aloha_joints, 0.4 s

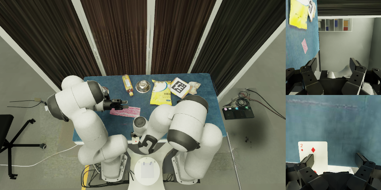R joints 65 11 -1 -163 0 174 9, 159 65 7, 0 -1 -100, 17 -99 1, 85. L joints 19 16 10 -149 -65 81 32, 332 173 188, 5 -100 0, 0 0 100, 68. Camera -133 39 1189, 48 2 -88, 3 -100 0
[0.339, 0.279, 0.183, -2.596, -1.127, 1.410, 0.564, 0.80, 1.127, 0.193, -0.021, -2.838, -0.005, 3.029, 0.161, 1.00]

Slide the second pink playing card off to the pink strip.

[0.339, 0.279, 0.183, -2.596, -1.127, 1.410, 0.564, 0.80, 1.203, 0.064, -0.004, -2.841, 0.001, 2.900, 0.268, 0.87]
